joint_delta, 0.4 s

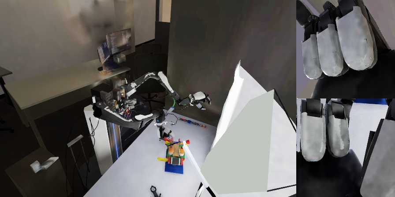R joints -17 -138 98 155 85 12, 411 158 81, 90 -39 -19, 24 10 96, 29, tips 33 102 75, 35 47 79, 22 77 10, 38 76 -3, 52 74 -17. L joints 51 -51 81 -78 -72 86, 562 517 246, 86 -5 -51, 41 66 63, 41, tips 32 -102 76, 33 -34 78, 21 -71 12, 35 -70 -1, 51 -70 -13. Camera 782 -809 1092, -45 72 -53, 85 53 0

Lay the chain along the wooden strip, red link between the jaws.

R500500500500500500506t500499500i500501500m500500500r500500500 L525485482385502491497t500500500i500500500r500500500
